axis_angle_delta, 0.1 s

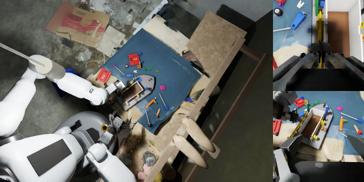R 390 -16 171, 71 29 -64, 37 -93 0, 98. L 487 142 52, 51 -1 -86, -1 -100 0, 5. Camera 463 -40 1087, 8 11 -99, 81 -59 0

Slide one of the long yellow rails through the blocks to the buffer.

left position: 0.0 0.0 -0.1; rotation: 0.57 0.82 -0.02 0.4; gripper: 1.7
